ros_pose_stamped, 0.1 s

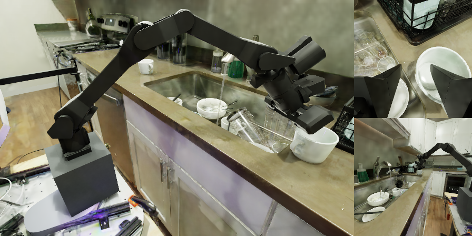R 501 -375 67, 53 -41 -74, -54 -84 8, 49. Camera -41 -500 345, 54 67 -50, 78 -63 0
pose: {position: {x: 0.5006, y: -0.3750, z: 0.0667}, orientation: {x: 0.898, y: -0.252, z: 0.333, w: 0.138}}
gripper: {position: 0.0495}

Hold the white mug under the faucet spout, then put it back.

pose: {position: {x: 0.5007, y: -0.3751, z: 0.0669}, orientation: {x: 0.898, y: -0.252, z: 0.333, w: 0.138}}
gripper: {position: 0.0474}
